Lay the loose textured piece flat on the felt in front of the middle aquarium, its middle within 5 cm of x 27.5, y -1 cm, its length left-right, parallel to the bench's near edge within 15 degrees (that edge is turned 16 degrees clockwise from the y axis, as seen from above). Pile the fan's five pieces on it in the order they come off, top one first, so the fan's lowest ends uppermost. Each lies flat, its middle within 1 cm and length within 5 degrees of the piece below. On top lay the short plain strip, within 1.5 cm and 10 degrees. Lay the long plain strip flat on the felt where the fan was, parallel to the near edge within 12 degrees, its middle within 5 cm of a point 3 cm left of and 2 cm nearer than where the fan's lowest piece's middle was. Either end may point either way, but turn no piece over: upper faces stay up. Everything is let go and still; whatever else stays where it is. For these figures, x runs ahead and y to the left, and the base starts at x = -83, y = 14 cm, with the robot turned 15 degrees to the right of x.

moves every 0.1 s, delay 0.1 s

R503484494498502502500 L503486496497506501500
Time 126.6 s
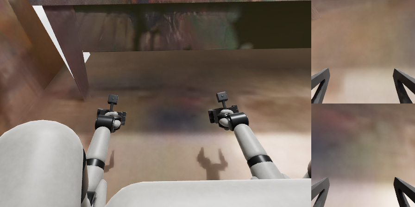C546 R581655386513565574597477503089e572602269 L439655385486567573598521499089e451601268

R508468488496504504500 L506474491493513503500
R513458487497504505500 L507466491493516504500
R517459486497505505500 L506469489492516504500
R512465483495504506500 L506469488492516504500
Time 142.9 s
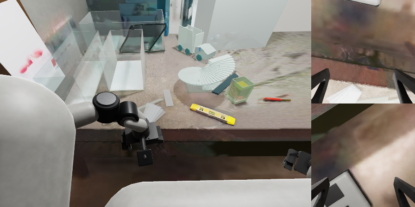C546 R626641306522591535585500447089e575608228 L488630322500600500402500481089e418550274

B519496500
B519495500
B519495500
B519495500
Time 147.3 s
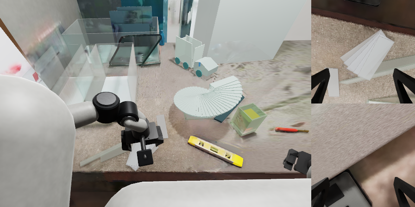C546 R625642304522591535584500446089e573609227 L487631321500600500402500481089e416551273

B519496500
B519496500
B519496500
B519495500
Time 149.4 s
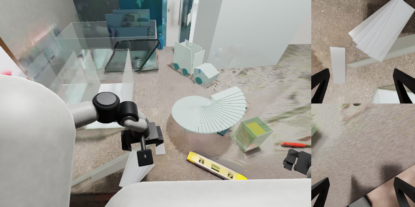C546 R625640307522591535585500448089e575607229 L488630322500600500402500480076e418551274

L512514522500502500481
L514518525
L513518522500502500500
L513519521500503500500
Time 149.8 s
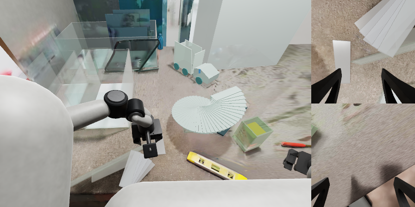C546 R625640307522591535585500448089e575607229 L491636330500600500402500481056e423558279

L513522522500503500500
L515522522
L516521521500502499500
L515519520500503499500
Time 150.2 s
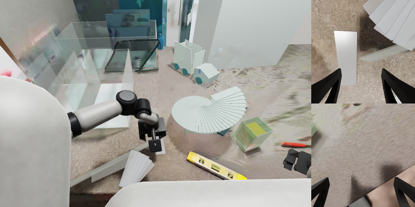C546 R625640307522591535585500448089e575607229 L495645340499600500401499484056e431566285

L513516518
L512512514
L507506507
L505506505500501499500
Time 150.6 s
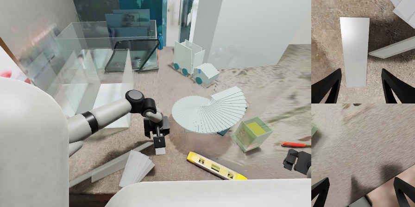C546 R625640307522591535585500448089e575607229 L499651346500600500401500486056e439571290

L503508506
L503508506
L505506505500501499500
L504505505
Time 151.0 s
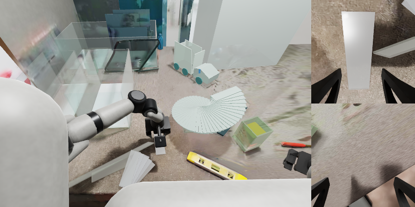C546 R625640307522591535585500448089e575607229 L500654349500600500401500487056e442572291

L503505504
L502504503
L501504501
L500505500
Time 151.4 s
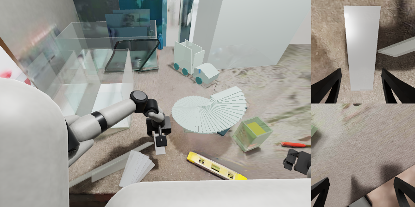C546 R625640307522591535585500448089e575607229 L501656350500600500401500488056e445573292

L500504500
L500502499
hold
hold
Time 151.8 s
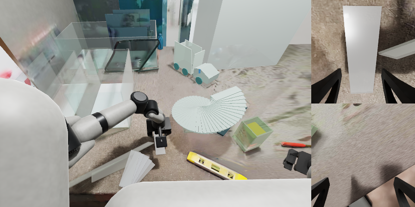C546 R625640307522591535585500448089e575607229 L501657350500600500401500488056e446574292

hold
L500502501
L500504501500501500500
L499506500
L499506500
L500506500
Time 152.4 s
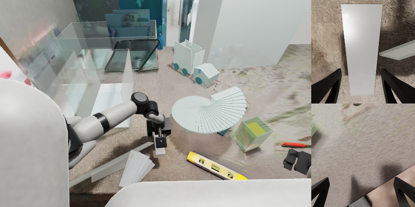C546 R625640307522591535585500448089e575607229 L501659350500600500401500489056e446574292

L500505500
L500504499
L499503499
L500502500
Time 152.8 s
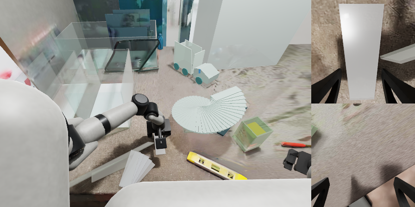C546 R625640307522591535585500448089e575607229 L501661350500600500401500489056e447575292

L500502500
hold
L499502500
L499502500
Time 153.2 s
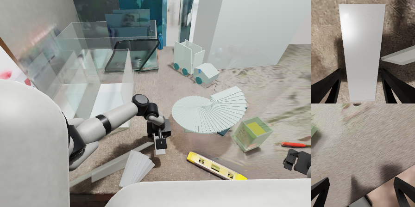C546 R625640307522591535585500448089e575607229 L501662351500600500401501489056e448575292

L499502500
L500502499
L500500500
hold
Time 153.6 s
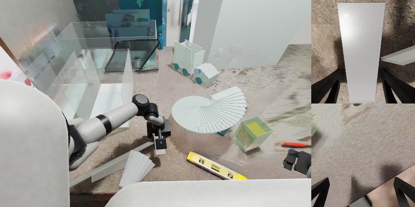C546 R625640307522591535585500448089e575607229 L501662351500600500401500489056e448575292

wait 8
L500500500500500500471
L500500500500500500471
L500498499500500500483
L499498499500500500486
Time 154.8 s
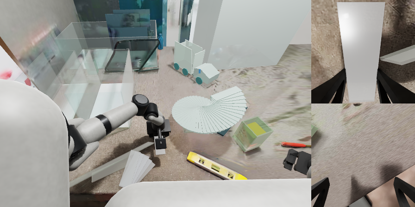C546 R625640307522591535585500448089e575607229 L501662351500600500401500489042e448575292

L499498499500500500486
L499498499500500500486
L498496500
L499493500
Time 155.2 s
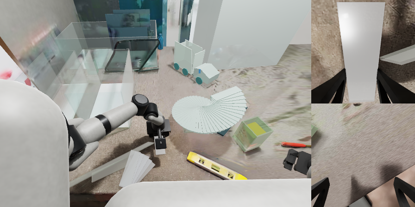C546 R625640307522591535585500448089e575607229 L501661351501600500401501489042e447575292

L499489500
L499485501
L492485500501496501490
L486486497501492501490
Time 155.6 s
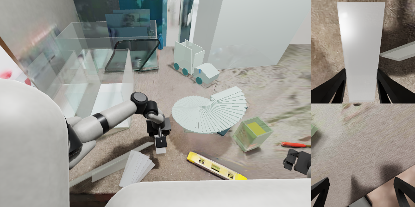C546 R625640307522591535585500448089e575607229 L501657350502600500401502487042e445574291

L474491493500486502490
L468494490499482502490
L465499487498480501490
L465501488499480501490
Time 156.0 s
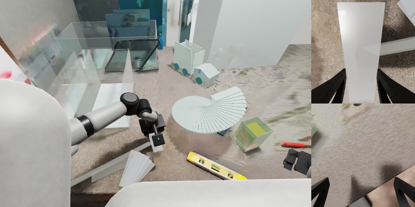C546 R625640307522591535585500448089e575607229 L493653348502600501406502467042e436571286

L466502490499480501490
L467500492499480501490
L468500493500480501490
L469500493500480500490
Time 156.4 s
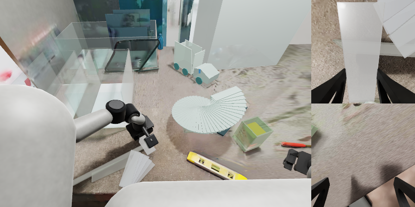C546 R625640307522591535585500448089e575607229 L480653345500600501419501441042e427569278

L469501494499480500490
L468500496500480500490
L470499497500480500490
L470500496500480500490
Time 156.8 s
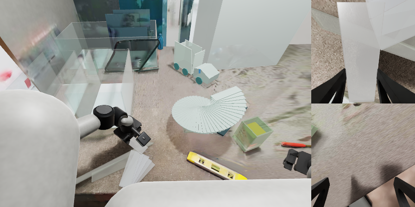C546 R625640307522591535585500448089e575607229 L468654343500600500440501420042e422566272

L470500498500480500490
L470500498500481500490
L470500500500481500490
L471500500500480500490
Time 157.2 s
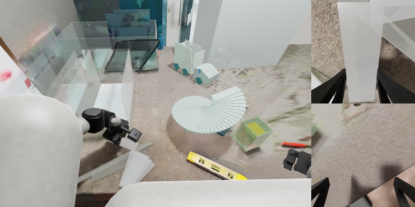C546 R625640307522591535585500448089e575607229 L456654342501600500466501406042e418564268

L473503501500481501490
L477505501500485501490
L483506501500488500490
L488504500500493500490
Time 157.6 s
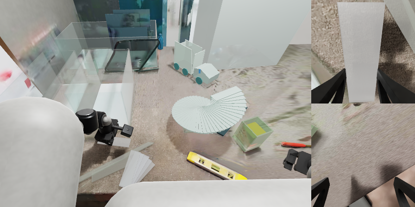C546 R625640307522591535585500448089e575607229 L447655342500600501489501401042e417563267

L492505500500495500490
L493507501500495500490
L492508501500495500490
L497507501500497499490
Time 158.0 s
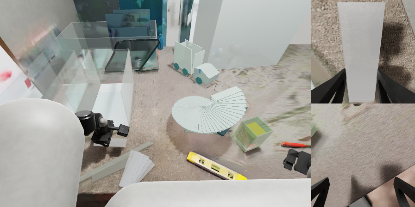C546 R625640307522591535585500448089e575607229 L442657342499600500497500400042e417564266

L497506501500497499490
L497503502
L500503501
L501504501
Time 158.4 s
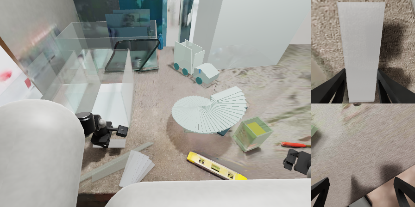C546 R625640307522591535585500448089e575607229 L441659342500600500500500400042e418566266

L501504501
L500504501
L500501502
L500500502
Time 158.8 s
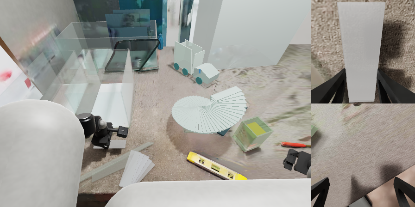C546 R625640307522591535585500448089e575607229 L441661342500600500501500400042e418567266

L500499502
L500499502
L500499502
L500499502
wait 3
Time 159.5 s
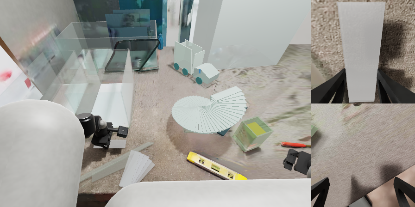C546 R625640307522591535585500448089e575607229 L441661342500600500500500400042e418567266

hold
L500500500501499500514
L500499500500499500513
L500499499500500500510
hold
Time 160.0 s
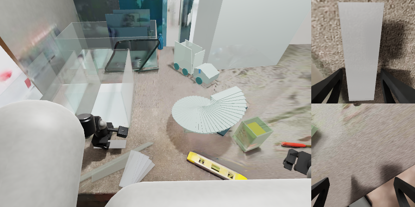C546 R625640307522591535585500448089e575607229 L441661342500600501501501400053e418567266

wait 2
L500496500
L500493500
L503485498500504500500
L505480496500508500500
L507481493500515500500
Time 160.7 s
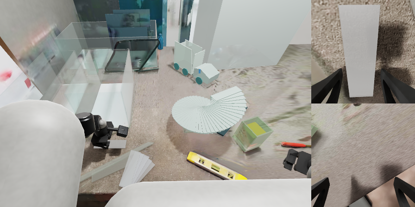C546 R625640307522591535585500448089e575607229 L442658342500600502498502400053e417565266

L510487488499519500500
L511493486499521500500
L511495488500521500500
L511497489501520499500
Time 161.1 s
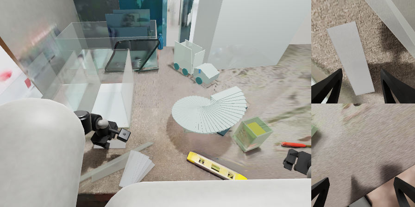C546 R625640307522591535585500448089e575607229 L447654338502600501472501404053e415559264

L512499488500520499500
L511499489500521499500
L513498490501521499500
L511498490501520500500
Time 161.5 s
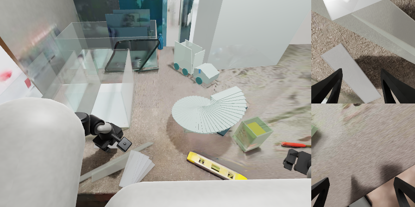C546 R625640307522591535585500448089e575607229 L452654334503600500445502416053e414557264

L512498489501521499500
L513498489501521499500
L513498489501520499500
L514498489500521499500
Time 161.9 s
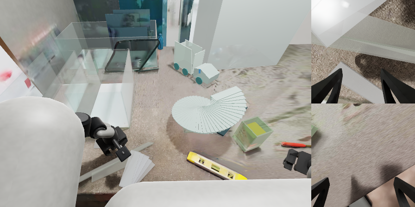C546 R625640307522591535585500448089e575607229 L457654330504600500423503436053e414557264

L515498490500521499500
L515498491501521498500
L516499490501521498500
L515499489500520498500
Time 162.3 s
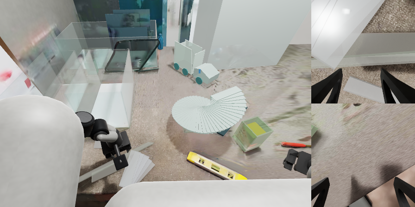C546 R625640307522591535585500448089e575607229 L461653325504600499408504461053e415557265

L516498489500520498500
L515498489500521498500
L516498490500521498500
L512498494500512499500
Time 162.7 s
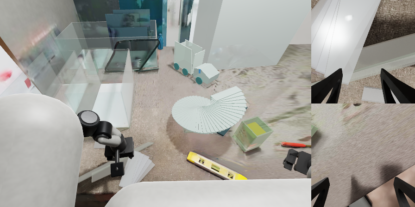C546 R625640307522591535585500448089e575607229 L466653321505600498401505489053e416559266

L510499495501510499500
L509499494501513499500
L512498492500513498500
L510498494500508498500
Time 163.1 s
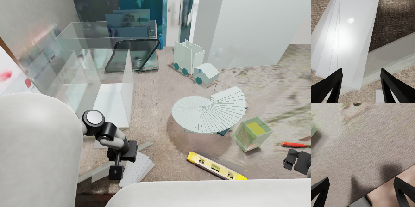C546 R625640307522591535585500448089e575607229 L469654319505600497400505506053e417560267

L508498496500508499500
L507498495500509499500
L508498496500507499500
L505501498500504499500
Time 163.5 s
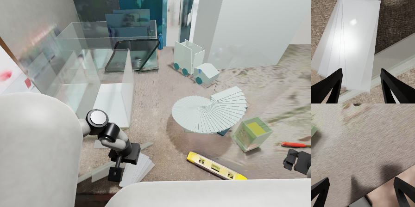C546 R625640307522591535585500448089e575607229 L471654317506600497401506516053e417561268

L504503498
L503502498
L502501497
L501501497
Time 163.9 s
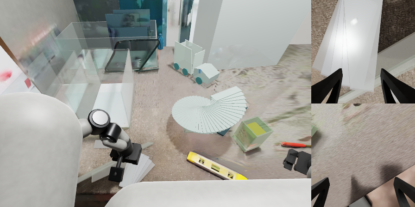C546 R625640307522591535585500448089e575607229 L473654317506600498402507519053e418562268

L501501497
L501501498
L501501498
L501501498
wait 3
L499502497500500502500
L498504496502501503500
L498503497502501503500
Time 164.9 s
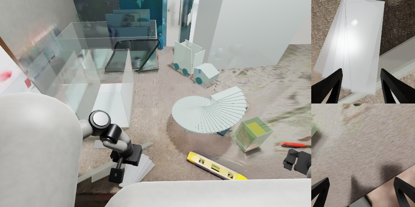C546 R625640307522591535585500448089e575607229 L473655316506600497402506520053e418563268

L498502498
L497503500502500502500
L497504500
L499504499
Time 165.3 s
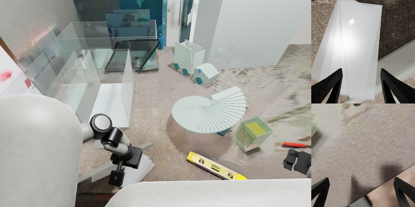C546 R625640307522591535585500448089e575607229 L472657315503600499402503521053e418563268

L499503500
L500502501
hold
L500501502
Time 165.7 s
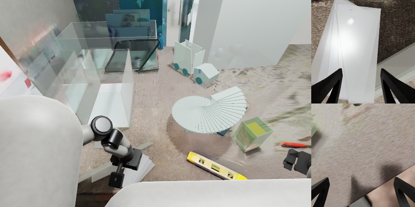C546 R625640307522591535585500448089e575607229 L472658315502600499402503521053e418564267

L500501502
L500501502
L501501502
L500502502
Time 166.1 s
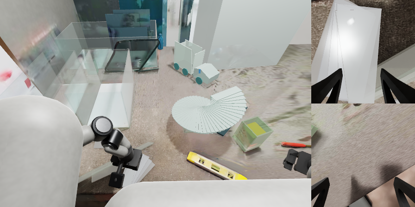C546 R625640307522591535585500448089e575607229 L472659315503600499402503521053e418565267

L500500500
L500500500
hold
hold
hold
L500499500
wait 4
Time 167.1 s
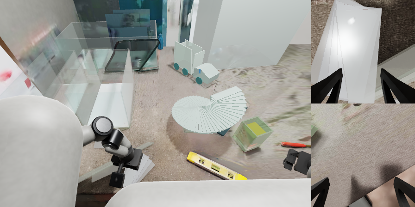C546 R625640307522591535585500448089e575607229 L472659315503600500402503521053e418565267

hold
L499500500500501500474
L499500500500501500474
L499499500500500500485
L499499500500500500485
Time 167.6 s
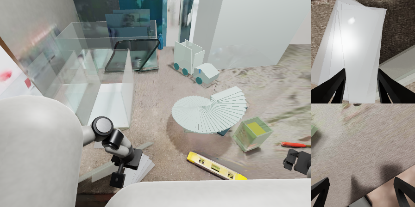C546 R625640307522591535585500448089e575607229 L473659315504600500402504521043e418565267

L500499500500501500485
L500495500
L499490500
L496488502500496500490
L495487506500492500490
L492490512501486501490
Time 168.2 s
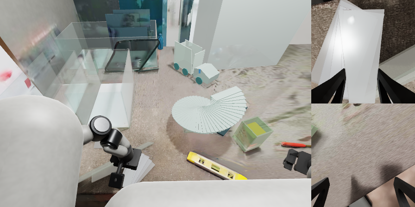C546 R625640307522591535585500448089e575607229 L472657314504600498402504518043e417563267

L490491514501483501490
L489493514500482501490
L487494516501481501490
L487495517501480501490
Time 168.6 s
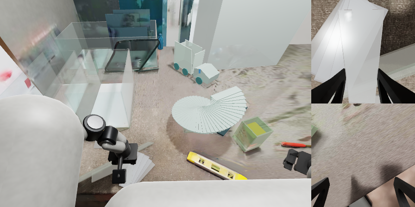C546 R625640307522591535585500448089e575607229 L469655318504600499400504494043e416560266

L485497515500480501490
L486498513500481501490
L486498512500481501490
L487498512500481501490
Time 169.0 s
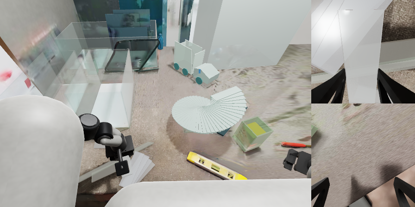C546 R625640307522591535585500448089e575607229 L464654323503600500407503464043e415558265

L486498513500480501490
L486498512500480501490
L486499512500481501490
L487499512500481501490
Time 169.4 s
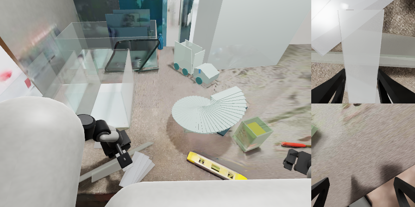C546 R625640307522591535585500448089e575607229 L460654327503600501418502443043e414558264

L487498512500480501490
L487497512500481500490
L487498512500481500490
L487498513500480501490
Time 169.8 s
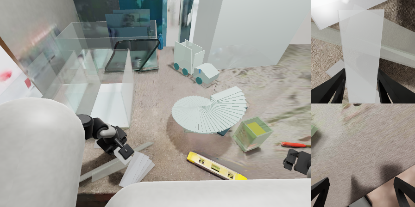C546 R625640307522591535585500448089e575607229 L455654332502600501437502423043e414558264

L488498512500480501490
L490498512500481500490
L491498513500481499490
L491498513500481500490
